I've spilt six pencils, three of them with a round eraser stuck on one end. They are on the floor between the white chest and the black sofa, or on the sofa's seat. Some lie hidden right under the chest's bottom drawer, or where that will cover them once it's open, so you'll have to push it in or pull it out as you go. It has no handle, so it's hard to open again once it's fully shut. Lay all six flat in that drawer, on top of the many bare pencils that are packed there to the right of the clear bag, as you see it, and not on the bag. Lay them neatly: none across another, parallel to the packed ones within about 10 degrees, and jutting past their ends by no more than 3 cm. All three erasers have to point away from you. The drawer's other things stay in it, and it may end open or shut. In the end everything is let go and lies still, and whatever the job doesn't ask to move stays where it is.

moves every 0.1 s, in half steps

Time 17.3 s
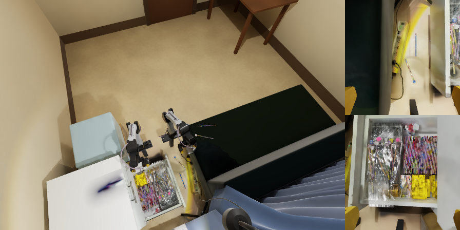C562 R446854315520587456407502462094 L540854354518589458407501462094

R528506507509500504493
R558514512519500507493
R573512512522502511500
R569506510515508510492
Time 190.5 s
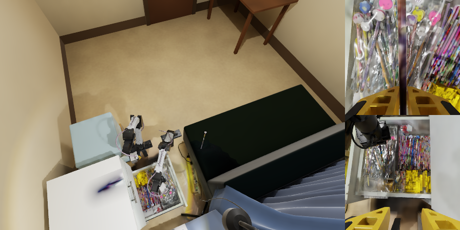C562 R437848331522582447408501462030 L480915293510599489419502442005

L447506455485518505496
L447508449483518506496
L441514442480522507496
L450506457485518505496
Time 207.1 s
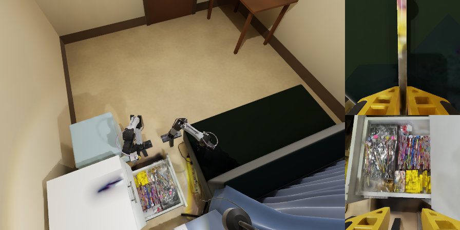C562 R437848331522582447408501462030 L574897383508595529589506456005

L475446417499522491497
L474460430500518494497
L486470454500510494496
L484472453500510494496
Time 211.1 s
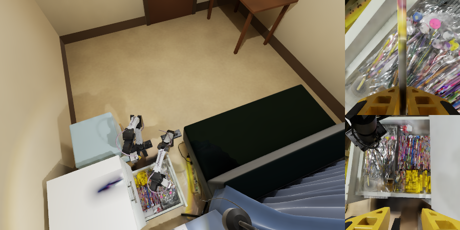C562 R437848331522582447408501462030 L487911299531595495458509410005

L444514456494536500496
L440514455494538500496
L444512456494534500496
L442516457496536500496
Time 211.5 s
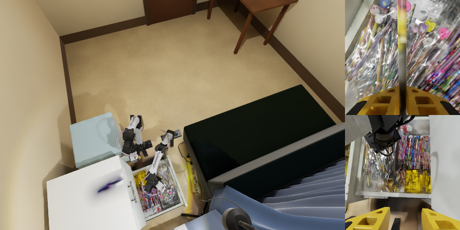C562 R437848331522582447408501462030 L477916293529595489442508419005

L438520456495538502496
L447518460495536502496
L446526462494540504496
L445532459494542504496
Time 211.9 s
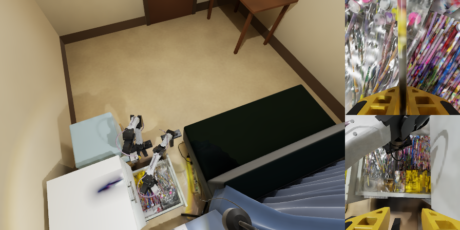C562 R437848331522582447408501462030 L468921287525595481428505431005

L458524470497536503496
L467542474501540503496
L471552469499544504496
L486542481502536501496
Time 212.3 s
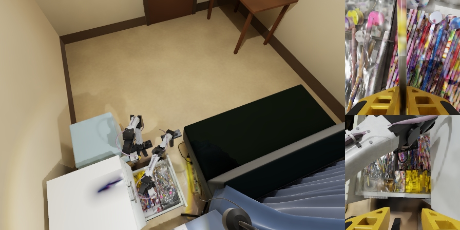C562 R437848331522582447408501462030 L461928282517595474416501446005

L503560497509534499496
L511570494506534502496
L517574496506534502496
L522542498506524500496
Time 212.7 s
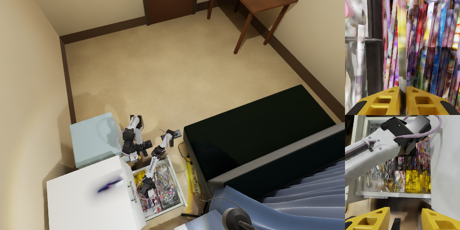C562 R437848331522582447408501462030 L460941282513596474408501460005

L523524492502516501496
L518524488497512501496
L519532497500508500496
L520530497502506501496
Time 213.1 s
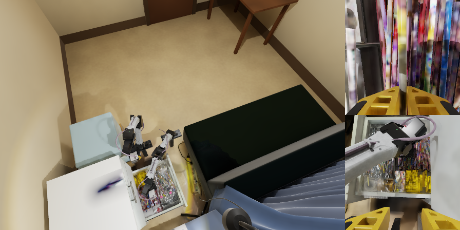C562 R437848331522582447408501462030 L461947281510596473406501467005

L519524495
L519522495502504501496
L520526497
L519526497
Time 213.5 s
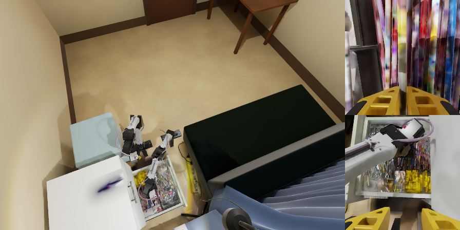C562 R437848331522582447408501462030 L461949281509596473405500469005

L519526497
L519524497501502498496
L519518497
L519512497
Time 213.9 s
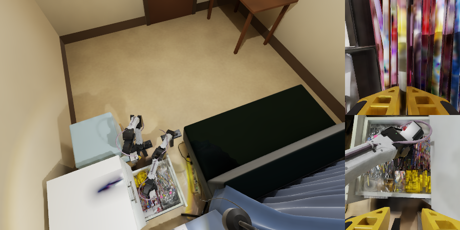C562 R437848331522582447408501462030 L462952281509596473405500470005

L517508496
L517506496
L517506496
L517506496
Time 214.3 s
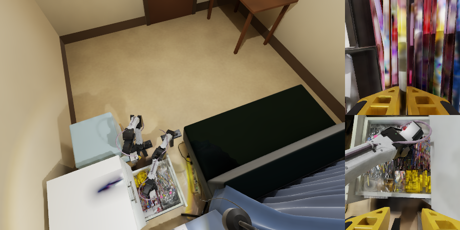C562 R437848331522582447408501462030 L462952281509596473404500471005

L515504495
L510504497
hold
hold
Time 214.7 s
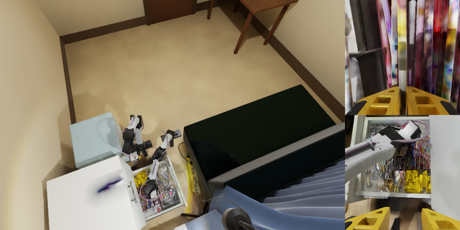C562 R437848331522582447408501462030 L464953281509596474405501470005

hold
L498496499
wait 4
L498498499499500502514
L498498499499500502511
L500498500500500500508
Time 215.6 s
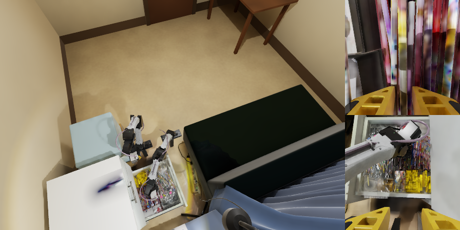C562 R437848331522582447408501462030 L464954280509596474405501470015

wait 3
L496478494497500503500
L494460487492500503500
L491434479487500506500
L490406472483500506500
L487372463475500509500
L484346455470500512500
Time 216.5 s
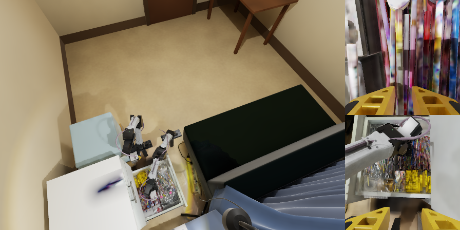C562 R437848331522582447408501462030 L463946278507595469405498470015

L497340464477500510518
L511350478484500507518
L522356494491498507540
L526352500491494512534
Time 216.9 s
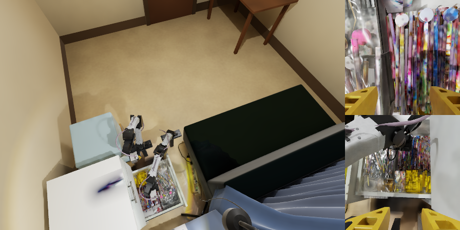C562 R437848331522582447408501462030 L466931279506595469405497469057

L517368505490494513520
L505388504489494517505
L498416510492494516500
L499444519497494512500
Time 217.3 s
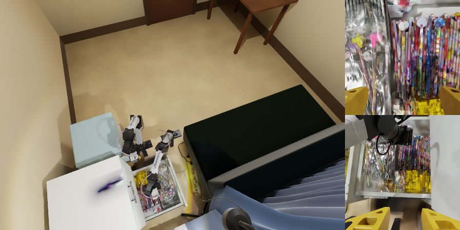C562 R437848331522582447408501462030 L467919280502594467406491468069

L504460523502492512500
L505464521501492509500
L504458517498490510500
L505452515496490509500
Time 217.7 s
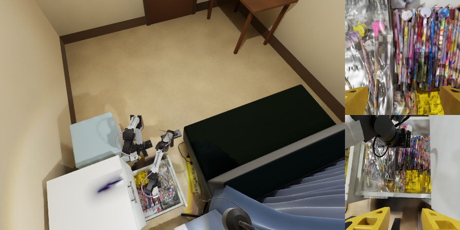C562 R437848331522582447408501462030 L467920284500596471406490466069

L505448515496492509500
L504452510496492509500
L503458503495494507500
L504462501495494507500
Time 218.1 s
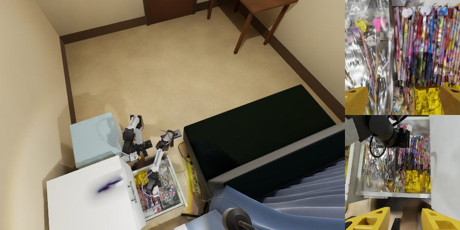C562 R437848331522582447408501462030 L467918285499596471407488465069

L504464501496494505500
L504464501496494505500
L504462501494494504500
L501464496494496504500
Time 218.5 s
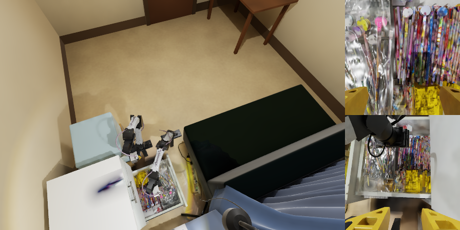C562 R437848331522582447408501462030 L468916286498596471408487464069

L501474498495498502500
L501490498
hold
hold
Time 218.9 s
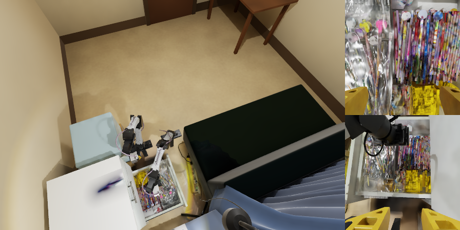C562 R437848331522582447408501462030 L468913286498595469408486463069

hold
hold
hold
hold
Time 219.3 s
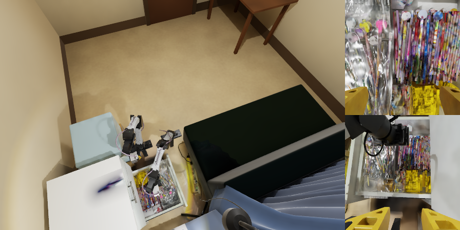C562 R437848331522582447408501462030 L468913286498595469408486463069

hold
hold
hold
hold
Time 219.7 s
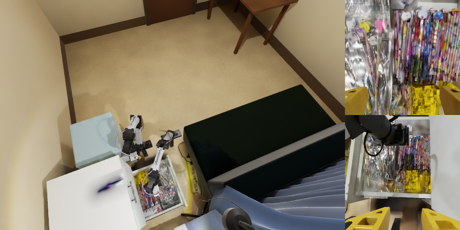C562 R437848331522582447408501462030 L468913286498595469408486463069

hold
hold
hold
hold
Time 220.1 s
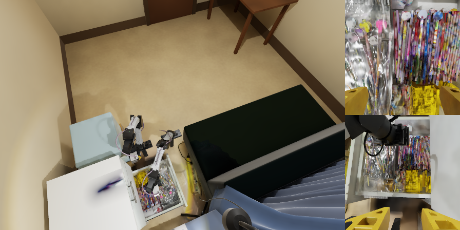C562 R437848331522582447408501462030 L468913286498595469408486463069

done
